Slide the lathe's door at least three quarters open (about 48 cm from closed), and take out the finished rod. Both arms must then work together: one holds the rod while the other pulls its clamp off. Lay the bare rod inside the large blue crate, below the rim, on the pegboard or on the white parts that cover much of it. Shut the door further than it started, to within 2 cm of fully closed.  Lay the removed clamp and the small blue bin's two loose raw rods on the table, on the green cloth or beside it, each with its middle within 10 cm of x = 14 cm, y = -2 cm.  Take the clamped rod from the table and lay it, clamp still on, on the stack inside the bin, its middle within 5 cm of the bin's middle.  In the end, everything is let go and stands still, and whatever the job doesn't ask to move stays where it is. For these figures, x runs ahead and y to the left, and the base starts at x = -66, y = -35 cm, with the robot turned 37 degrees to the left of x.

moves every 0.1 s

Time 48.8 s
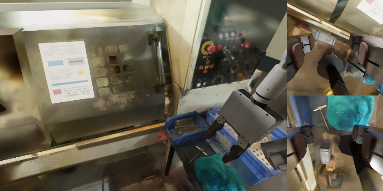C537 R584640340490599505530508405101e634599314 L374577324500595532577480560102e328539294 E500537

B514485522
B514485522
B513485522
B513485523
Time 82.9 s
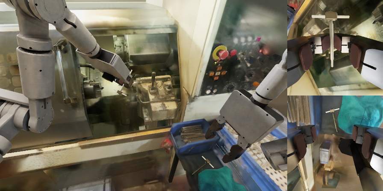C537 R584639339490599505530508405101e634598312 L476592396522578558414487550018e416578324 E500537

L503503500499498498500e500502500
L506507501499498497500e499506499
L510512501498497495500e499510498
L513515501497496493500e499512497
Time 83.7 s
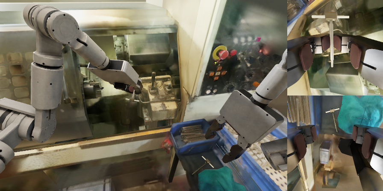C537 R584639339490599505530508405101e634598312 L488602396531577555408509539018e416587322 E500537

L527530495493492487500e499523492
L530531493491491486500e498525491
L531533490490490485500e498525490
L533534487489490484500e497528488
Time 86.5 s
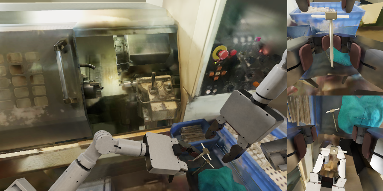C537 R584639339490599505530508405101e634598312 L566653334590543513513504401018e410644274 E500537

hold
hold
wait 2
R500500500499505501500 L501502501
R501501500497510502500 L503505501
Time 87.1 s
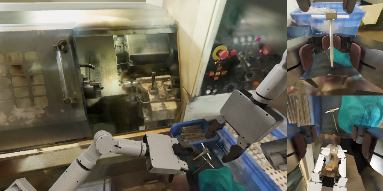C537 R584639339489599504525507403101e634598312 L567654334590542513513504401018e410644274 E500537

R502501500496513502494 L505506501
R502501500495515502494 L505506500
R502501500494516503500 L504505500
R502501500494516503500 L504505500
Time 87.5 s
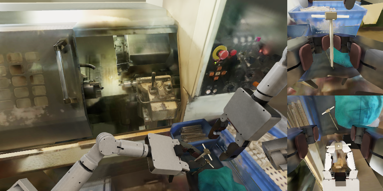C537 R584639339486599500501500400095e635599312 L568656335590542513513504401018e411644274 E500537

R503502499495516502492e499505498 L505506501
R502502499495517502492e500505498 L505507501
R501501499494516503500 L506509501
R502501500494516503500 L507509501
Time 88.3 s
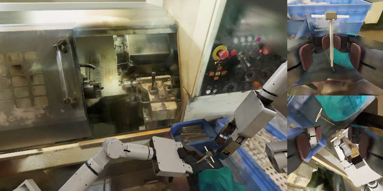C537 R586641339475597493453482414079e638602308 L574664335590542513513503401018e414644273 E500537

R503502500495516502492 L506508500e498499504
R503502500495516503492 L506507501
R502501499495517503500 L505507501
R502501499494517503495 L504507500
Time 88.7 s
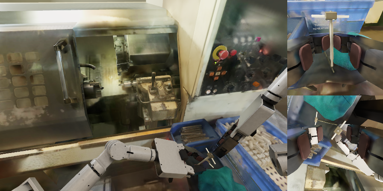C537 R587642339469595492434473430069e641604306 L576667336590542513513503401018e415644273 E500537

R503502500494516503492 L504506501
R503502500495516502500 L504505501
R502502499495516502500 L504505500
R502501499495516503495 L505506500
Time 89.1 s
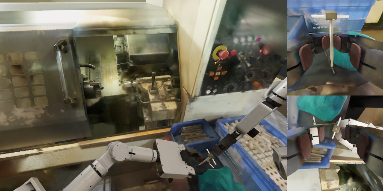C537 R588642338464593493420465452062e644607303 L578670336590542513513503401018e416643273 E500537

R502501499497509502495 L503503500e496498505
R502501499497509501500 Le494498507
R501501500495515502500
R502502500494516503492
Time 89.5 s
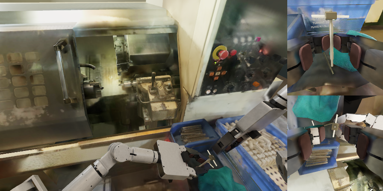C537 R588643338460592494414461467061e646609300 L579671336590543513513503401018e415643275 E500537

R503502499495516503492
R501503499497509501500
R499504499
R498504500
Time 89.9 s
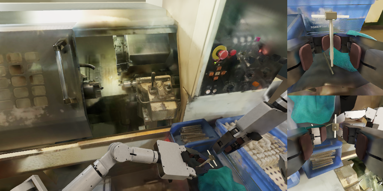C537 R589644338457590496411457482053e647611297 L579671336590543513513503401018e415643275 E500537

R498504500500501500500
R498503499 Le495498505
R499502499 Le494498506
R499502500
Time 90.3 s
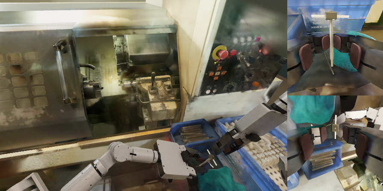C537 R588646338457590496411457482053e647612296 L579671336590542513513503401018e414643276 E500537

R499502500500501501500
R499502500
R499502500e494503501
R499502500e494503502
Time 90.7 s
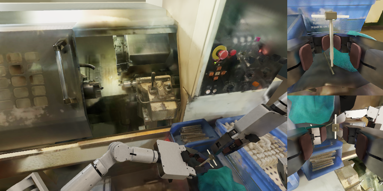C537 R588647338456590497412456483053e646614296 L579671336590542513513503401018e414643276 E500537

R498502499
R499502500499501500500
R499502500
R499502500 Le495498505
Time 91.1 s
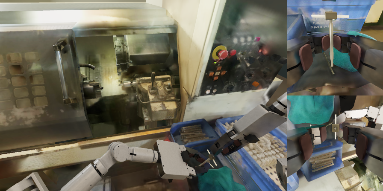C537 R587647338456590496411456484053e645614296 L579671336590542513513503401018e414642276 E500537

R499502500 Le495498505
R499502499
hold
hold
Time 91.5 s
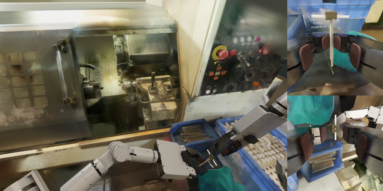C537 R587648338456590496411456484053e645615295 L579671336590542513513503401018e413642278 E500537

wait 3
R496505501
R493510500
R492511499500501500500
R493510499
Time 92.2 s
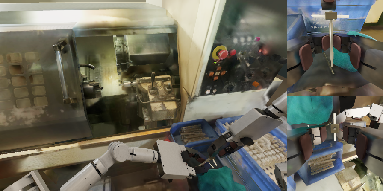C537 R584652338456590497411456485053e644618294 L579671336590542513513503401018e413642278 E500537

R494511499
R494512499
R494512499
R495511499
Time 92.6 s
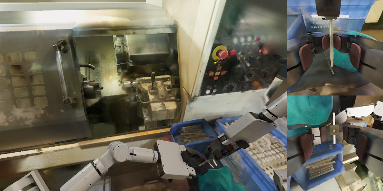C537 R582657338456590497411456486053e643621291 L579671336590542513513503401018e413642278 E500537

R495510499
R495509499
R497506499
R498504499
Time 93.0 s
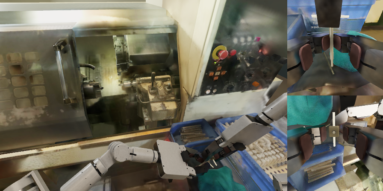C537 R580660338456590497411456486053e642622290 L579671336590542513513503401018e413642278 E500537

R499503499500500500492
R499502500500500500492
R499500500500500500495
R500500500500500500495
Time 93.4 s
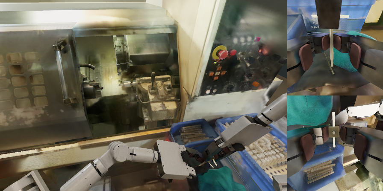C537 R580661338456590497411456486041e642623289 L579671336590542513513503401018e413642278 E500537

R500500500
R500499499500500500495
R500499500500500500492
hold
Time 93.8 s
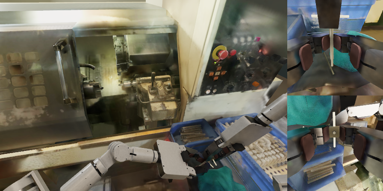C537 R580661338456590497411456486035e642623289 L579671336590542513513503401018e413642278 E500537

hold
R501499500
R501499500500500500493
R500500500500500500494e495501502
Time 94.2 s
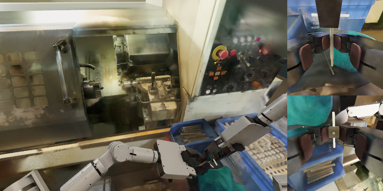C537 R580661338456590497411456486026e642623289 L579671336590542513513503401018e413642278 E500537

Re494501502
R499499500
hold
hold
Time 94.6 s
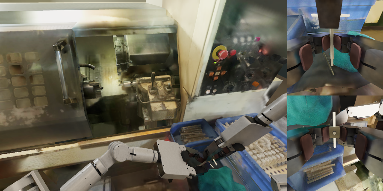C537 R580661338456590497411456486029e641624290 L579670336590542513513503401018e413642278 E500537

R501499500
hold
R501498500
hold
R500498500
R501498500
hold
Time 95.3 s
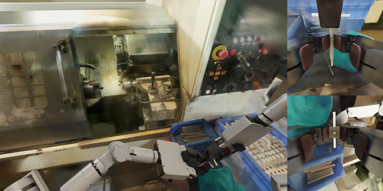C537 R580661337456590496411456486029e641624290 L579670336590542513513503401018e413642278 E500537

R500499500
R501498500
R501497500
R501498500
R501498501
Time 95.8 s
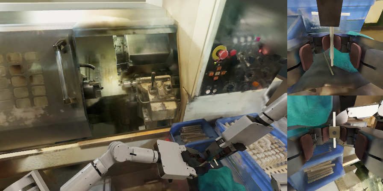C537 R580660337456590496411456485029e641623290 L579670336590542513513503401018e413642278 E500537

R501497501
R502496500
R503494500
R503493501
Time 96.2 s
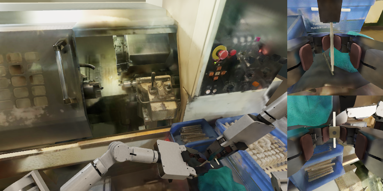C537 R581658337456590496411456485029e641622291 L579670336590542513513503401018e413642278 E500537

R504492501
R505490500
R506486501
R508484502
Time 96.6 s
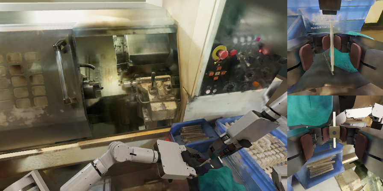C537 R584653337456590496411456485029e642619293 L579670336590542513513503401018e413642278 E500537

R505490502
R501497501e496499503
Re495501502
hold
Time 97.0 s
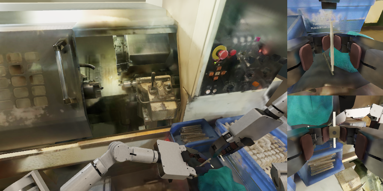C537 R585651337456590496411456485029e642618295 L579670336590542513513503401018e413642278 E500537

hold
hold
R502500494500497499500 L500500500503501500500
R504501489500493498500 L500501500506503501500
R505501488501492498500 L500501499506503501500
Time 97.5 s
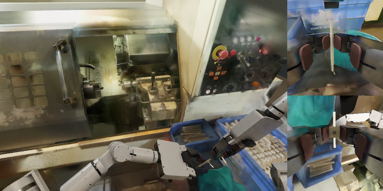C537 R586652334458591494412458480029e642618295 L579671336590542513510509401018e413642278 E500537

R503500493501496499500 L500499500503502500500
R502500493500496499500 L500500500504502501500
R504501488500493499500 L501500500506503501500
R505501487501493499500 L500501499506503501500
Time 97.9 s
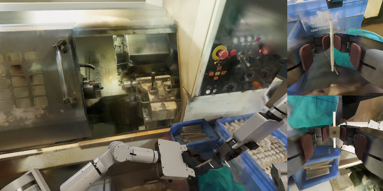C537 R587652330460591491413459472029e642618295 L579671336590542513506516402018e412641279 E500537

R505501488501493498500 L500500500507503501500
R504501489501493498500 L500501500506503501500
R504501489501493499500e510496496 L500500499505503502500e496496508
R504501488501493498500e512495495 L500500499506503502500e496496508
